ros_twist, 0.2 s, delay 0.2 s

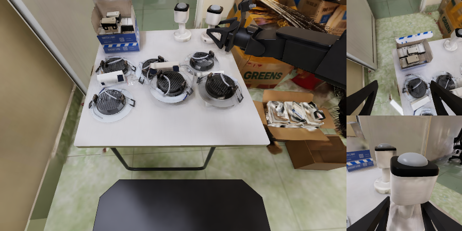R 754 -114 43, 59 80 -7, 81 -59 2, 46. L 611 263 233, 70 -11 -70, -16 -99 0, 80. Base. Camera 217 25 360, 50 0 -87, 0 -100 0

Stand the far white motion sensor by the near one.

right_twist: {linear: {x: -0.004, y: 0.017, z: -0.003}, angular: {x: 0.00, y: 0.01, z: 0.03}}
right_gripper: {position: 0.058}
left_twist: {linear: {x: 0.000, y: 0.000, z: 0.000}, angular: {x: 0.00, y: 0.00, z: 0.00}}
left_gripper: {position: 0.080}
cmd_vel: {linear: {x: 0.000, y: 0.000}, angular: {z: 0.00}}
